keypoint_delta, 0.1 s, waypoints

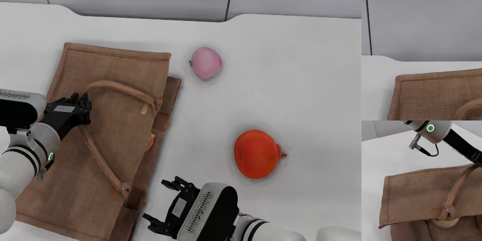R -32 805 113, -66 67 35, 47 1 88, 58. L -190 835 307, 24 65 72, 97 -16 -18, 12. Camera 932, 0 95 30, 100 0 0

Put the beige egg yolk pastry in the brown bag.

R500499500499502497504502505 L505515495525498494479506502
